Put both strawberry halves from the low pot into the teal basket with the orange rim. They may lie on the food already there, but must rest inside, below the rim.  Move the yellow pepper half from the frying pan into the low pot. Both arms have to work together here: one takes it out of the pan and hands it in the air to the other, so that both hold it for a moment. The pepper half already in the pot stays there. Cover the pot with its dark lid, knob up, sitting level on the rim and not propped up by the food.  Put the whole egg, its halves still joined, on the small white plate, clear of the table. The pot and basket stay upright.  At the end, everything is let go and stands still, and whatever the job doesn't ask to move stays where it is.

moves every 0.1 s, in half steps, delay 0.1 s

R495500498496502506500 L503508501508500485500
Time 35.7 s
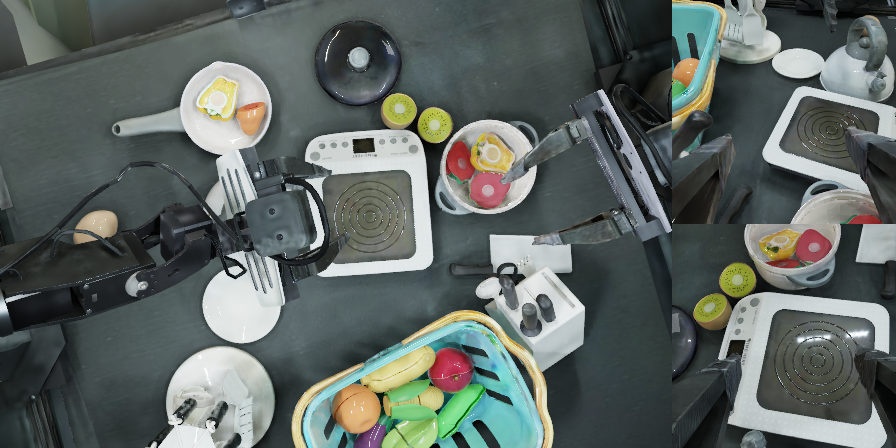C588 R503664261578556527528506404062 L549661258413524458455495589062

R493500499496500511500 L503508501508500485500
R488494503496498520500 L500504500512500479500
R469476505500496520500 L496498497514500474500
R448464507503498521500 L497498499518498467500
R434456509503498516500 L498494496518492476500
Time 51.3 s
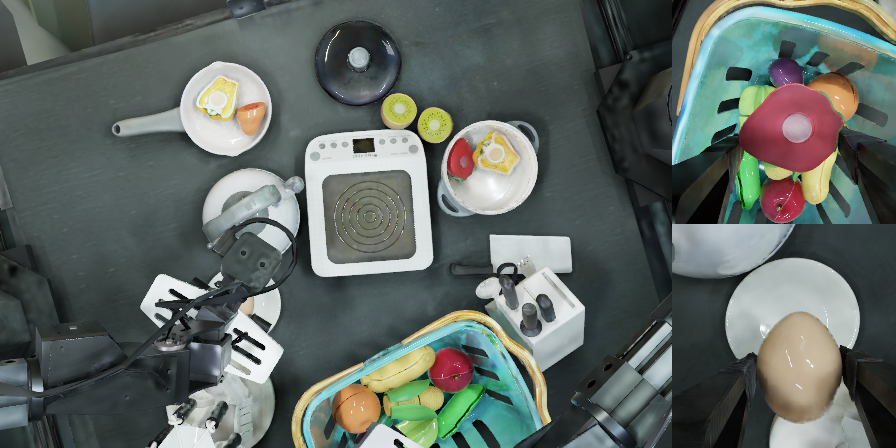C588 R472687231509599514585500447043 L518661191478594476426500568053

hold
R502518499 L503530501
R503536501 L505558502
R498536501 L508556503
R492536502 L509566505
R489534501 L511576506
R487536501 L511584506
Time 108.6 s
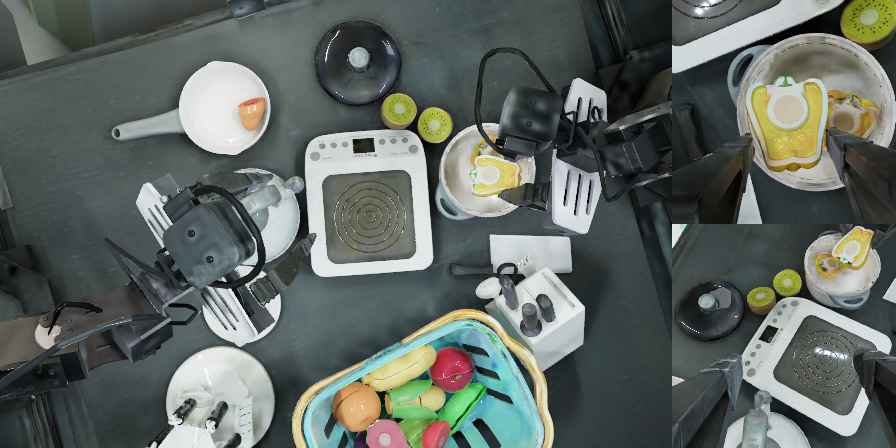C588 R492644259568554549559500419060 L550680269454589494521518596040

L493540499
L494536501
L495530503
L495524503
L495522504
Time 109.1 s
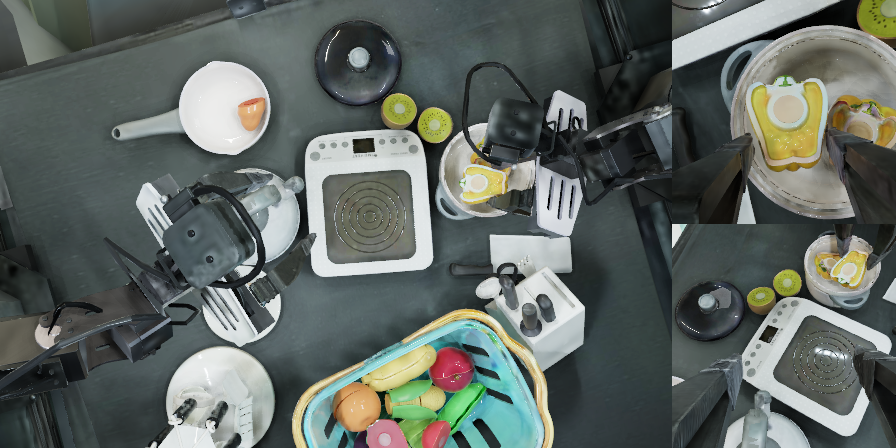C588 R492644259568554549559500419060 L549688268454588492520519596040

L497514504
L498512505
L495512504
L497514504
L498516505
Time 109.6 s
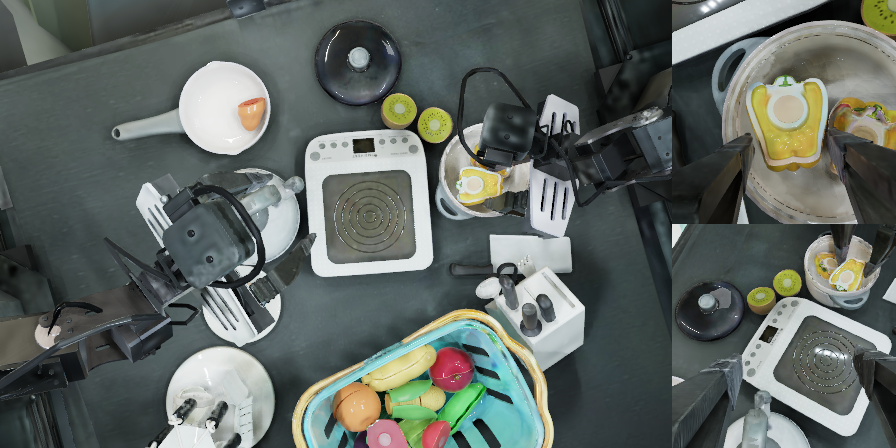C588 R492644259568554549559500419060 L549691267454588492520519596040

L498512505
L497506504
L498502505
L500500504
L500498504
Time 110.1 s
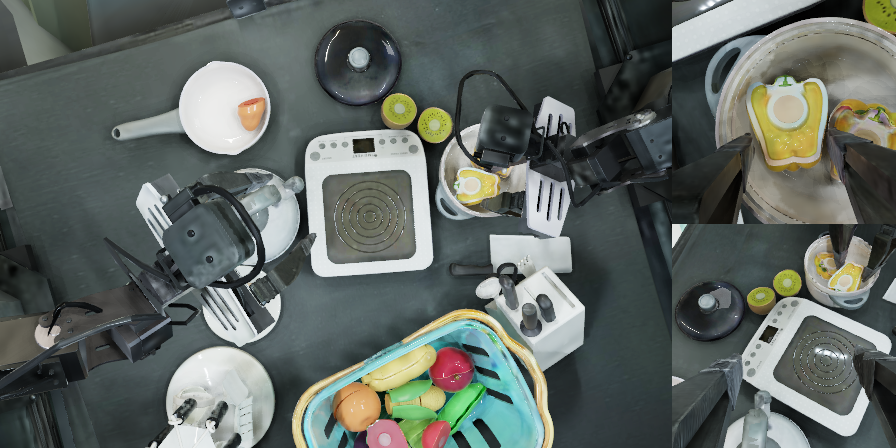C588 R492644259568554549559500419060 L549693267454588492520519596040

L500498504
L497498504
hold
hold
hold
L500498500498500501514
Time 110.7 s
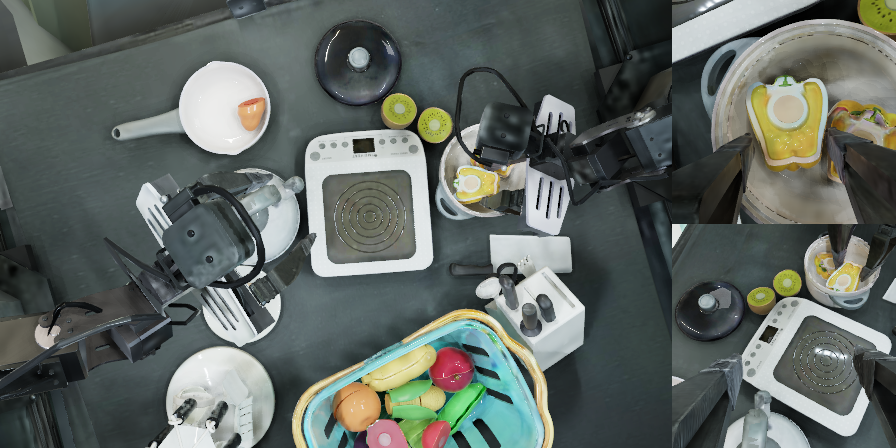C588 R492644259568554549559500419060 L549693268453588492521520596040

L500500500500500500509
L500500500501500502506
hold
hold
hold
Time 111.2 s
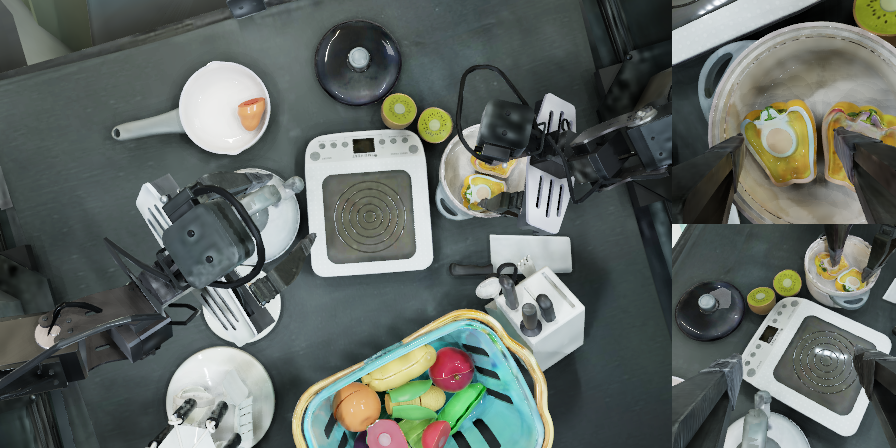C588 R492644259568554549559500419060 L548693268453588492521520596049

hold
hold
hold
hold
hold
hold
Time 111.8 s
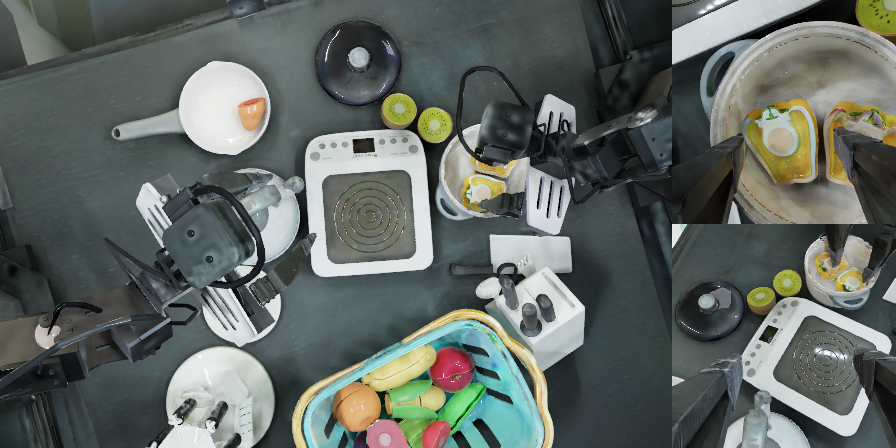C588 R492644259568554549559500419060 L549693268453588492521520596049

L507488501
L512476503
L523456507
L528440509
L499452527502496495500
L465468543506494493500
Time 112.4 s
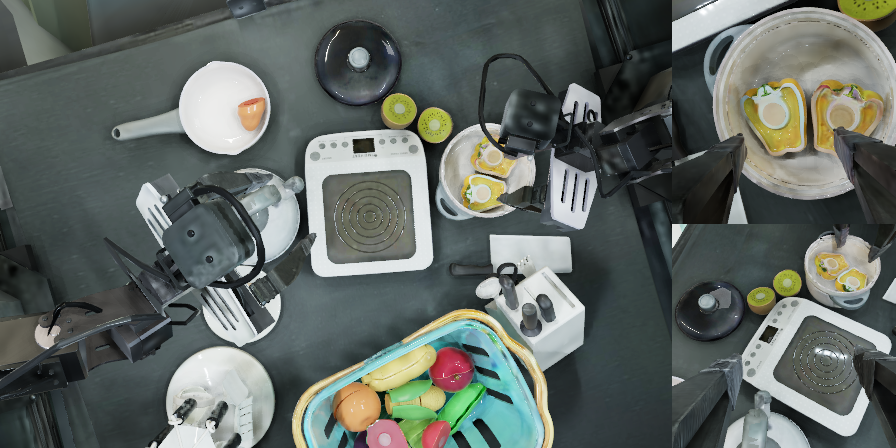C588 R492644259568554549559500419060 L553686270454588492520519596049

L443478562505500491500
L456486543501502493500
L452492538502502495500
L444498540504498494500
L433500556506498493500
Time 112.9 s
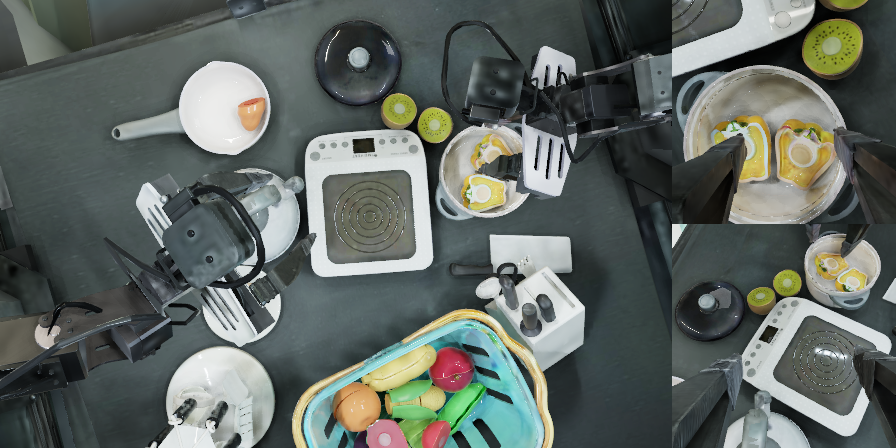C588 R492644259568554549559500419060 L545684279460591494516514598049

L448498544
L447498542502500495500
L438498547504496494500
L430498557506496493500
L448498544
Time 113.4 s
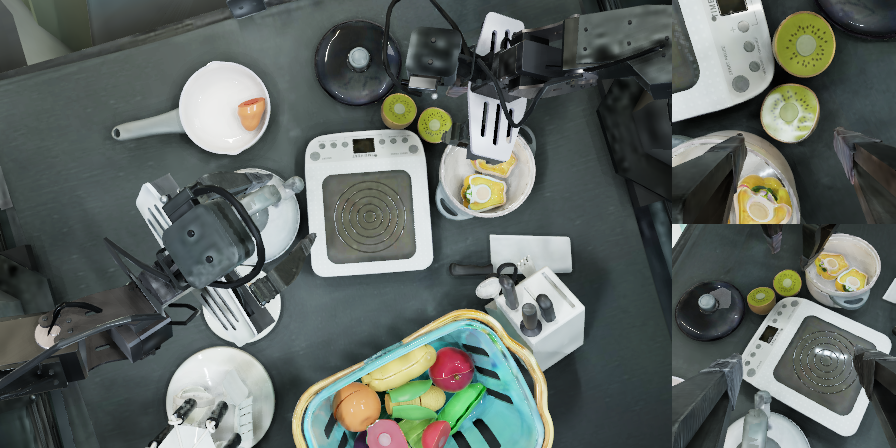C588 R492644259568554549559500419060 L534686289466594496514509599049

L445496543503498496500
L438496551505496496500
L434498557505498496500
L449496546505498497500
L456494538504498498500
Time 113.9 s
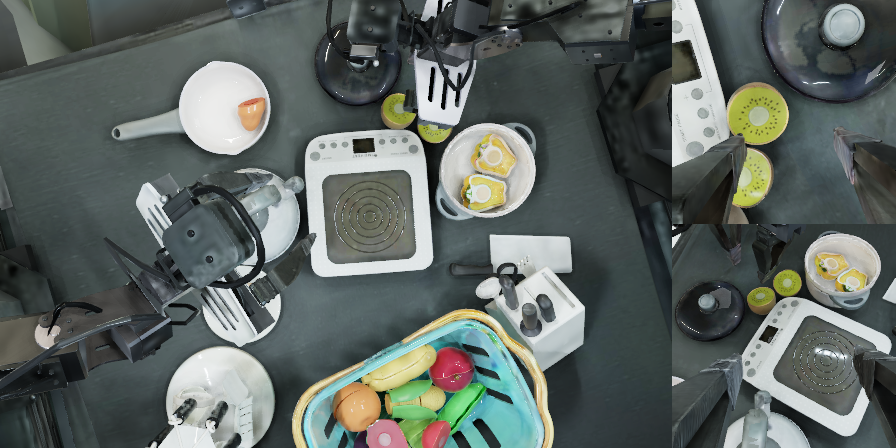C588 R492644259568554549559500419060 L524687299471596499511505599049

L458492533504498498500
L462492533
L467490529503498501500
L471490527503498501500
L475490523
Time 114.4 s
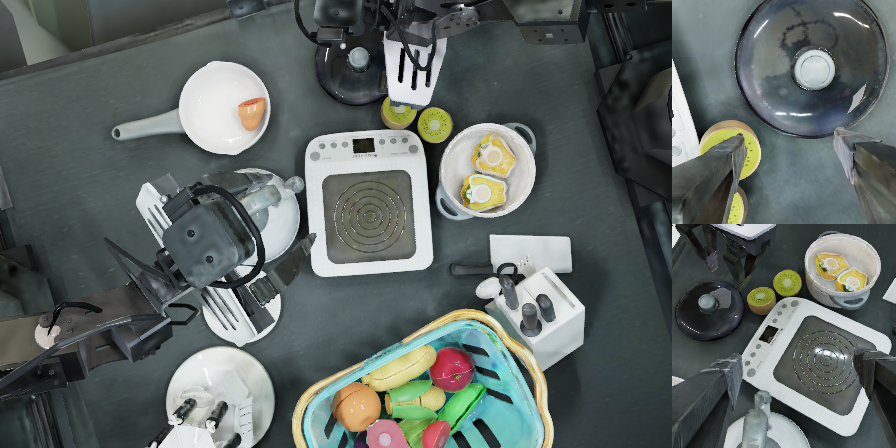C588 R492644259568554549559500419060 L517688304475597500509503600049

L479490521503500501500
L478488519
L476488520
L478488519501500502500
L483488517
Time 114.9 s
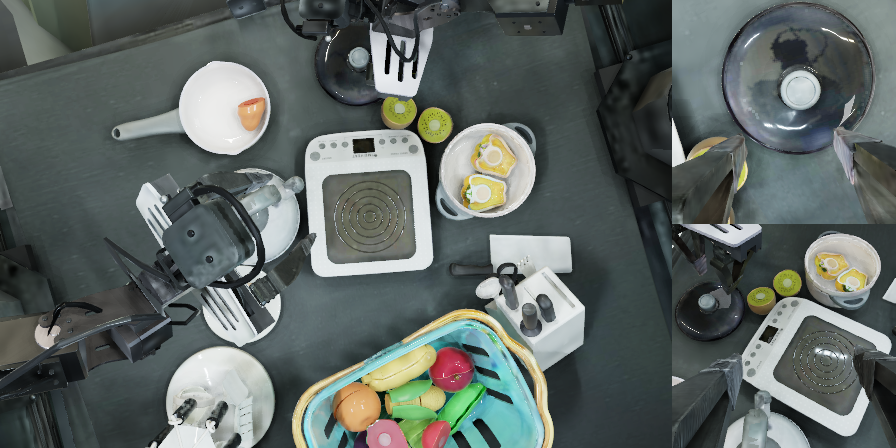C588 R492644259568554549559500419060 L515689307476597501509501600049

L487486510
L489486510
L490486507
L491488509
L491488509
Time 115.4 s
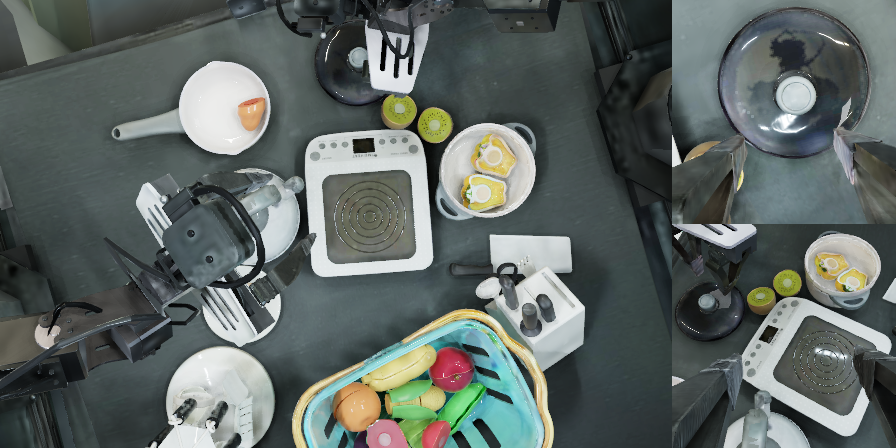C588 R492644259568554549559500419060 L514689308477597501508501600049

L492488506
L495490503
L498494501
L498496501
L498496501
L498496501
hold
L492514502
L486528502
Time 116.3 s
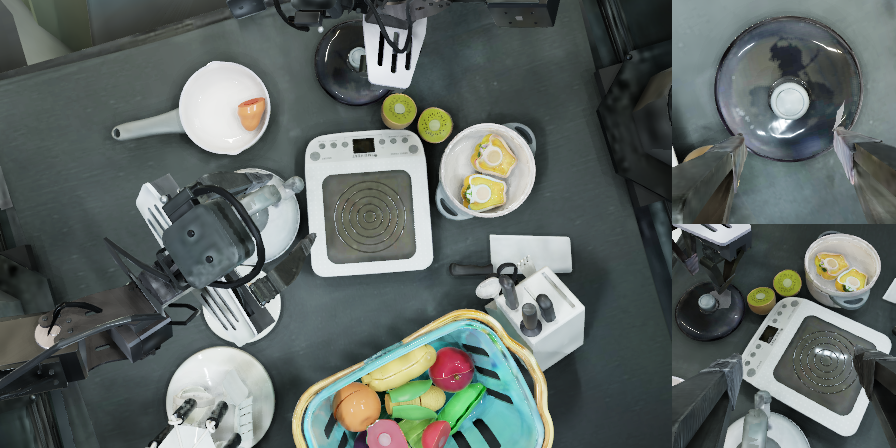C588 R492644259568554549559500419060 L513688309476597501508501600049

L485536505
L489538501
L492534502
L494530501
L496524500
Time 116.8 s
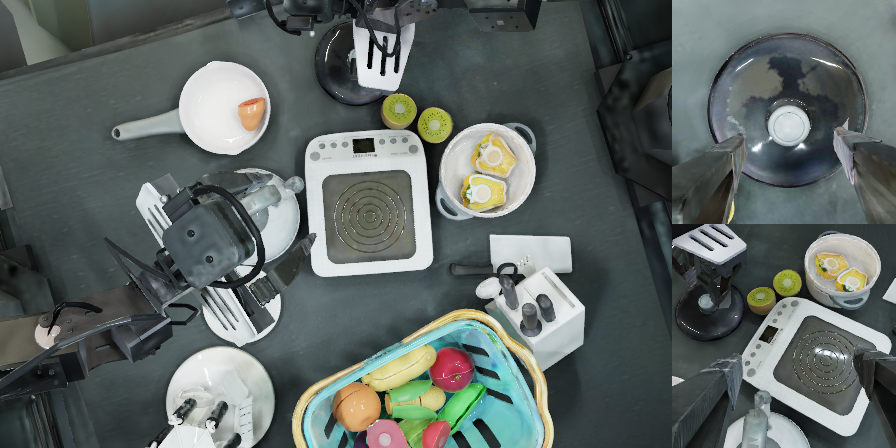C588 R492644259568554549559500419060 L510693310475597501509501600049

L497524499
L497524499
L497526499
L499524498
L499518498
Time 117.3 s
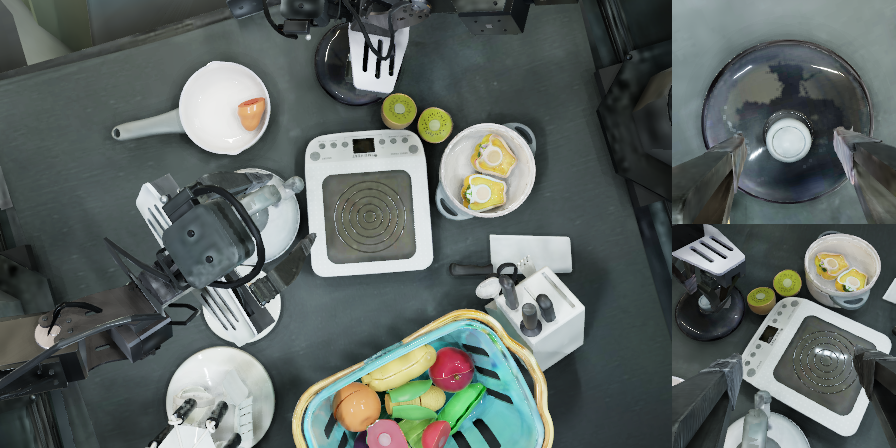C588 R492644259568554549559500419060 L509697310474597501509501600049

L501514497
L503510496
L501510497
L502510499
L501510497
L502506499
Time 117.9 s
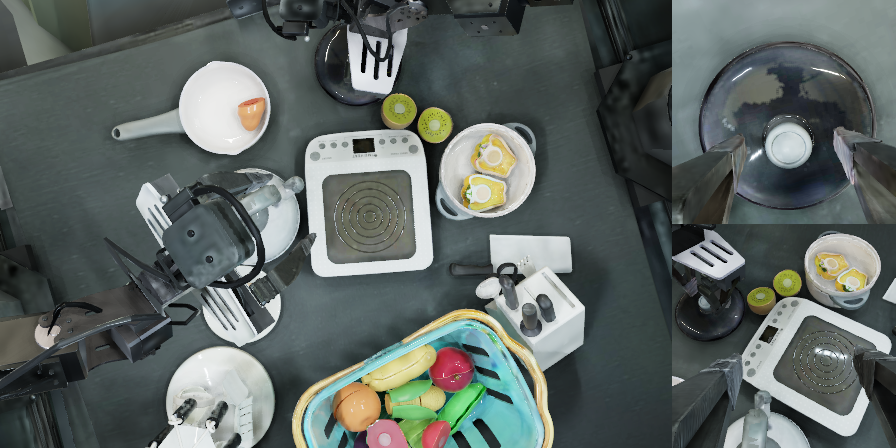C588 R492644259568554549559500419060 L509698310475597501509501600049

L502504499
hold
hold
hold
L500500500500500500462
L500500500500500500462
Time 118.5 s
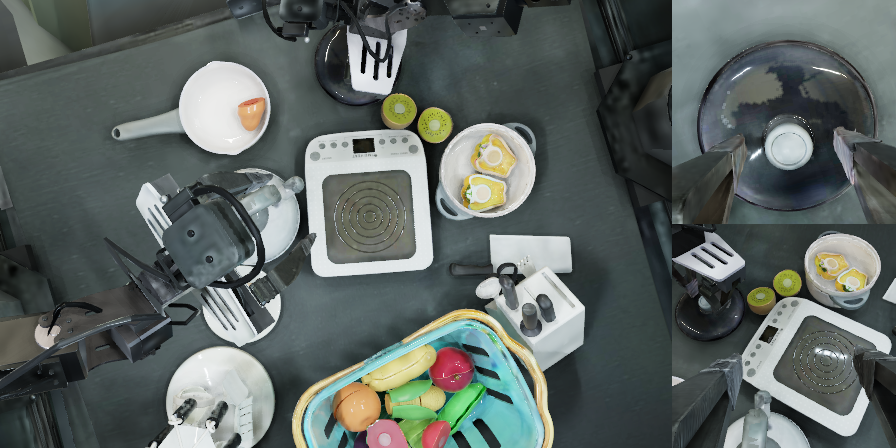C588 R492644259568554549559500419060 L509698310475597501509501600042

L500500500500500500476
L502502499500500500485
L502502499500500500485
L502500499500500500485
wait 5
L502486499
L502470499
L503432496
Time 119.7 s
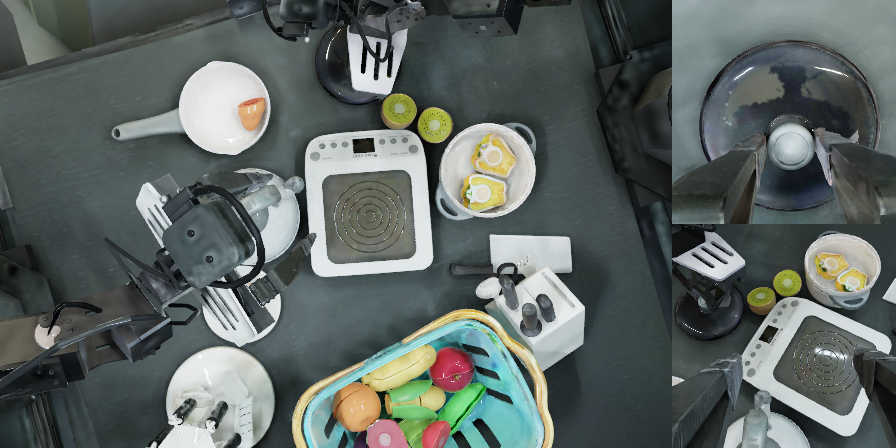C588 R492644259568554549559500419060 L509698310476597501509501600026

L500396496
L521392470503506505490
L545404446502512504490
L561440432501510502490
L563472433500508500490
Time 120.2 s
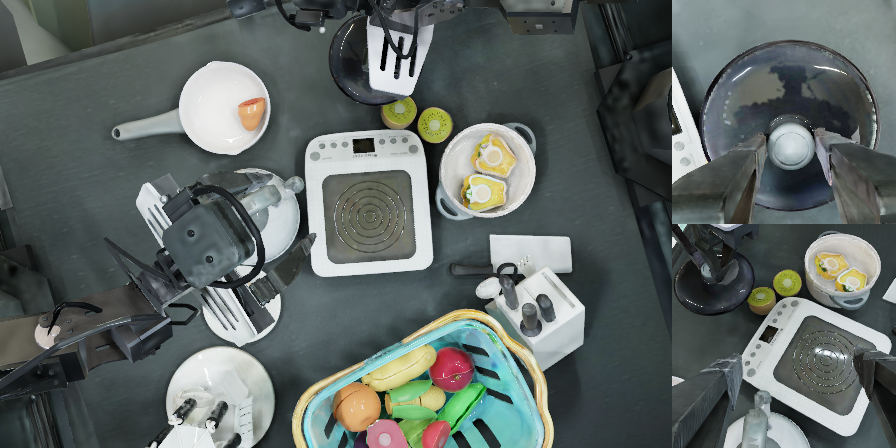C588 R492644259568554549559500419060 L515681304476597503514501599026

L563488442500510500490
L544494462
L543496460500506500490
L551500454500508500490
L559498442500508500490
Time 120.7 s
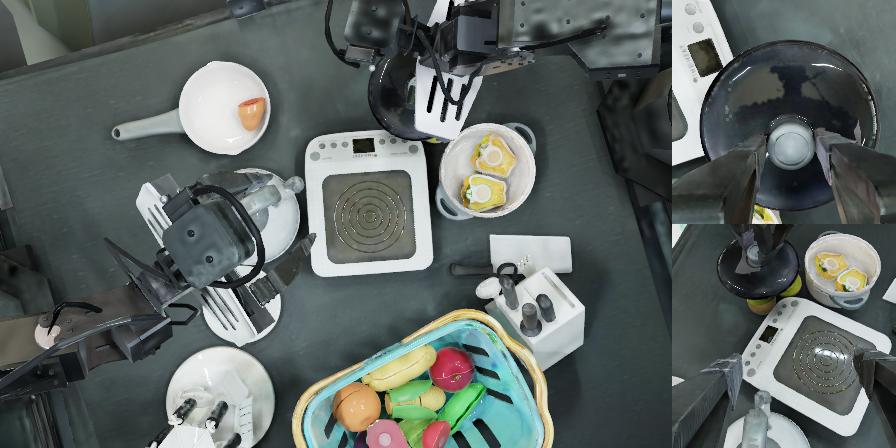C588 R492644259568554549559500419060 L527678293476597504522501598026

L539498460
L541498461502504499490
L550502457502508499490
L560500443502508499490
L541500461
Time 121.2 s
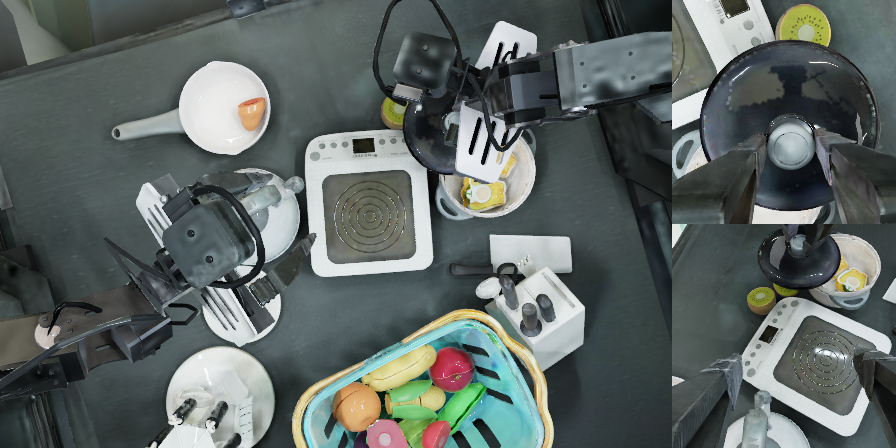C588 R492644259568554549559500419060 L537677283475597506529501596026

L538508467502504499490
L537514471501508497490
L538514467
L533512471502504499490
L525512482
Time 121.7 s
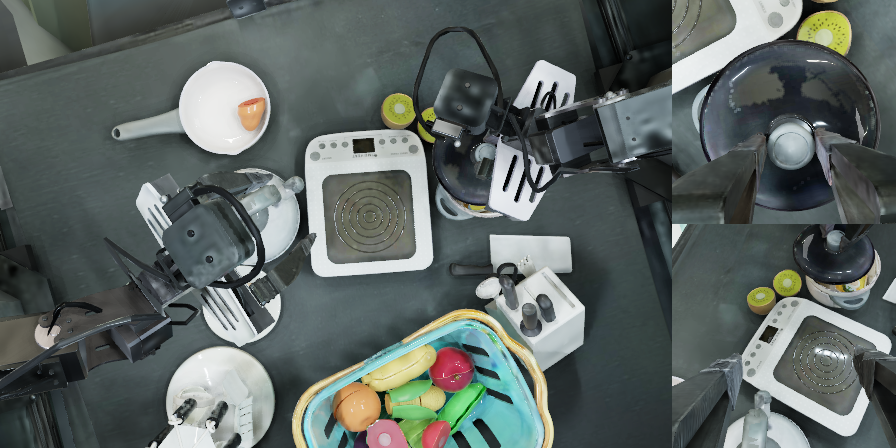C588 R492644259568554549559500419060 L545678275475597507534502594026

L515516489
L509522496
L505522497
L505520497
L504520498
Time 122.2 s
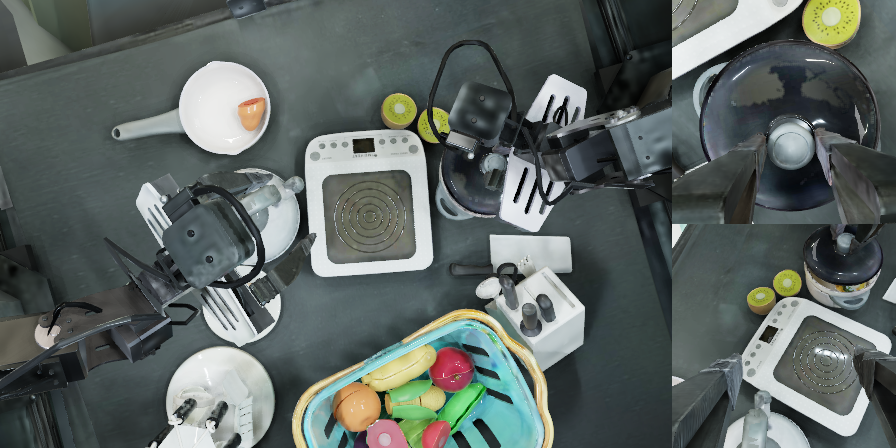C588 R492644259568554549559500419060 L547680273474596508535502594026

L504524498
L504526498
L503520501
L502514499
L502510499
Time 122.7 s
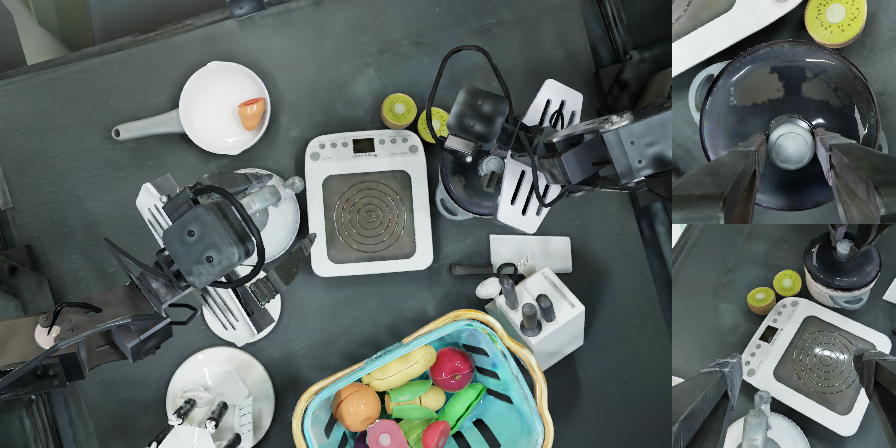C588 R492644259568554549559500419060 L548683273474596508535502594026

L503508501
L503508501
L502508499
L502508499
L502506499
L503502501
hold
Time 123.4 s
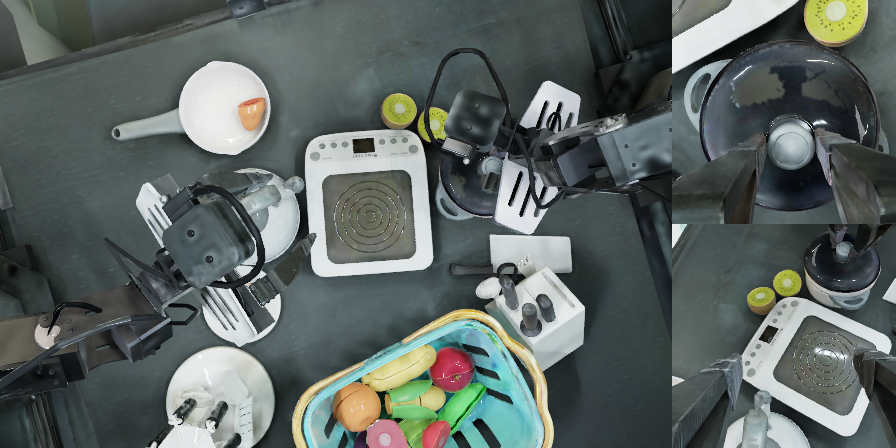C588 R492644259568554549559500419060 L548684273475597508534501594026

hold
L500500500500500500525
L500500500499500498525
L500500500500500500519
hold
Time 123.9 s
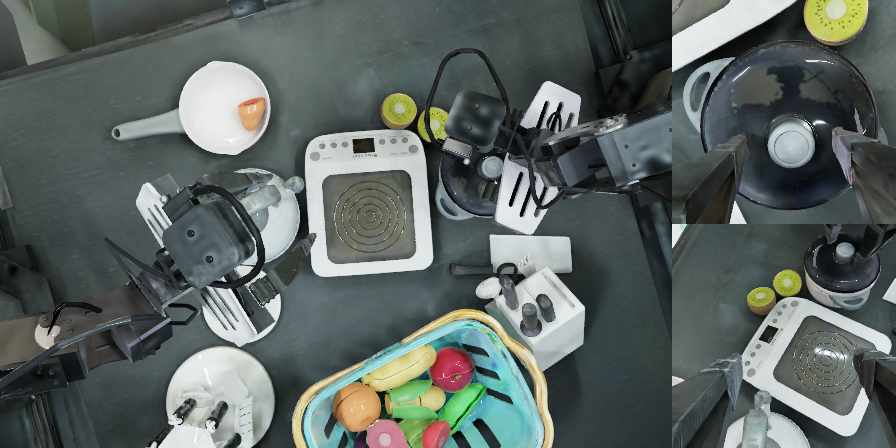C588 R492644259568554549559500419060 L548684273476597508535501594048

hold
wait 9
L504488498
L505478497
L511460495502500504500
L513446490502500508500
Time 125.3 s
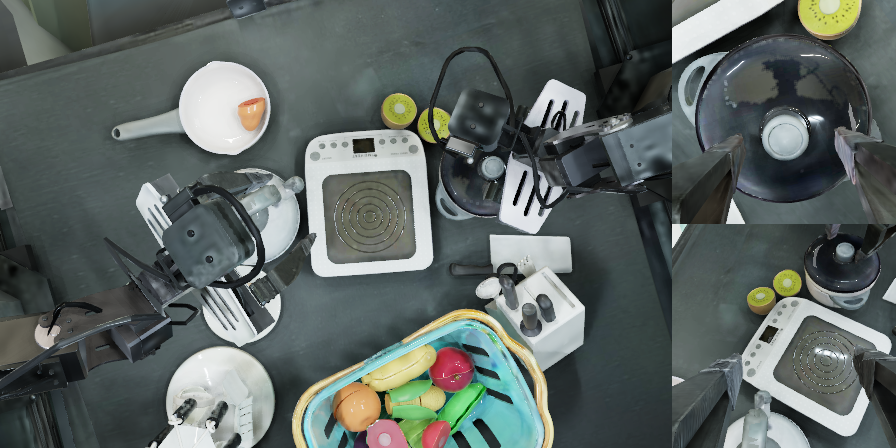C588 R492644259568554549559500419060 L550683273477597509535499594050

L524434484505500520500
L534428482509500529500
L542432480512498534500
L546440485514496535500
L531464495512496521500
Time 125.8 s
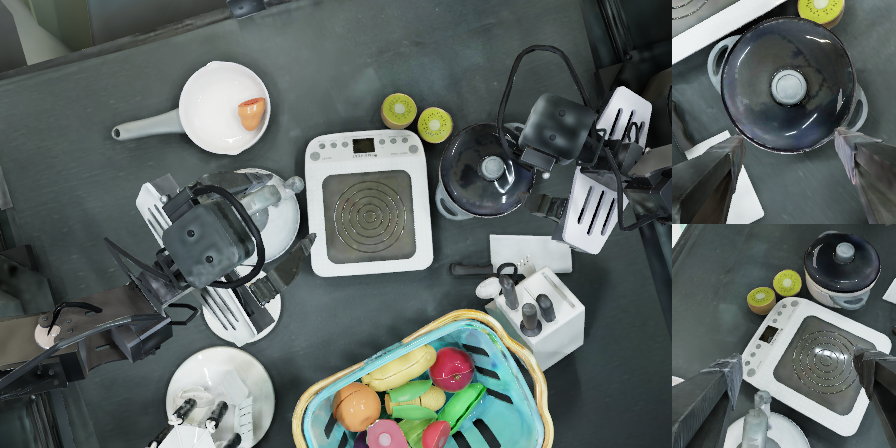C588 R492644259568554549559500419060 L556669269460590514536501593050

L512484501507498510500
L500498509
L499502507
L500502504
L499502503
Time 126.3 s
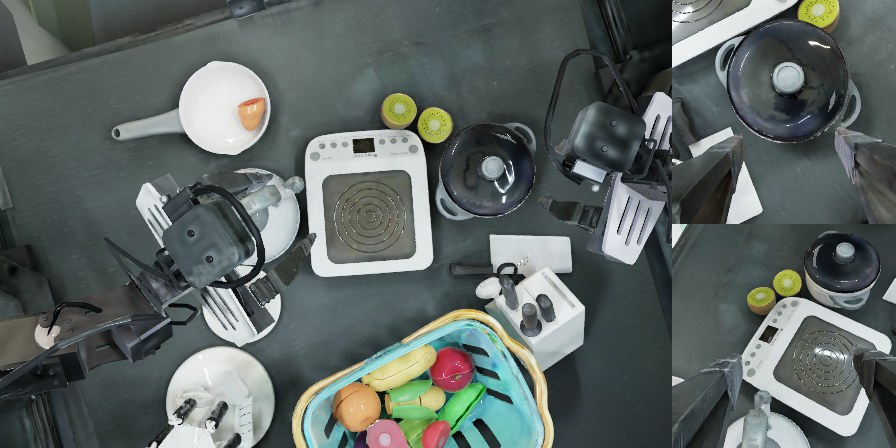C588 R492644259568554549559500419060 L559665268453587516534501594050

hold
hold
hold
hold
hold
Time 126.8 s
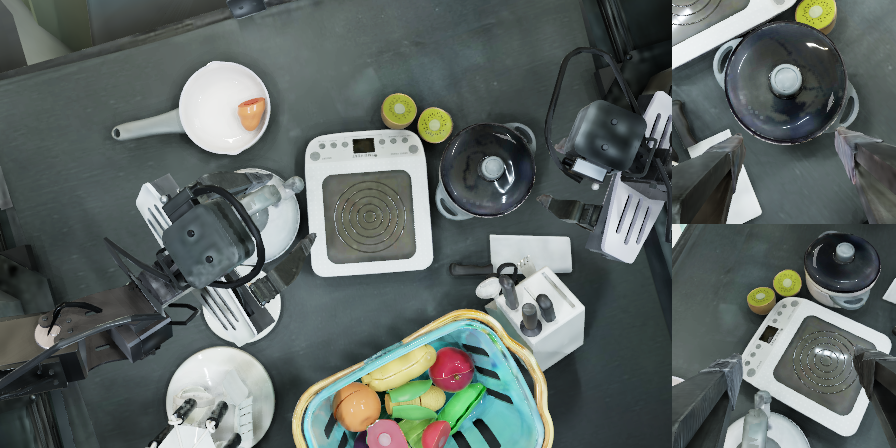C588 R492644259568554549559500419060 L559665269453586517535501594050

hold
hold
hold
hold
hold
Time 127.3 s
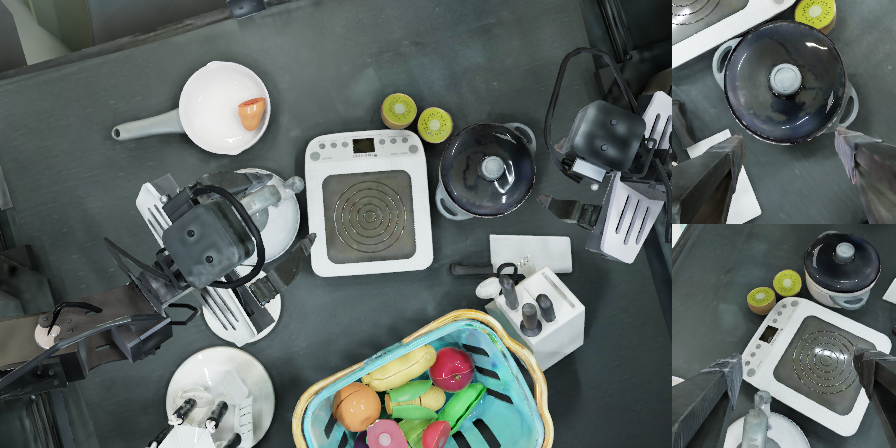C588 R492644259568554549559500419060 L559665269453587517535500594050

hold
hold
hold
hold
hold
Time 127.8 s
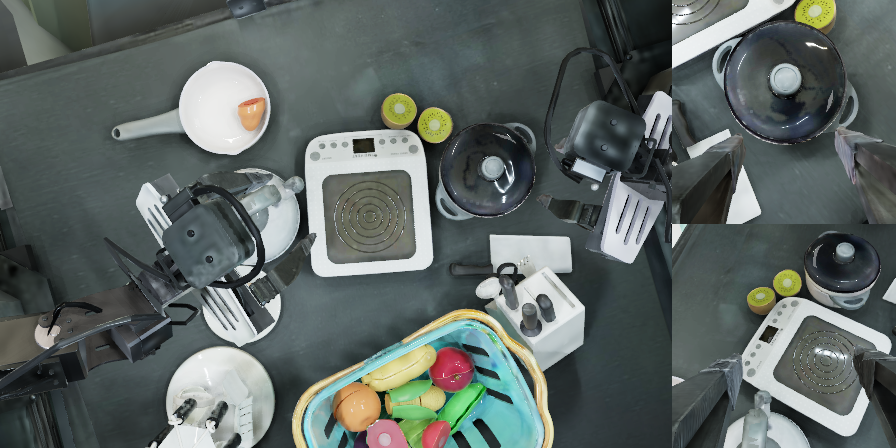C588 R492644259568554549559500419060 L559665269453587517535500594050

done
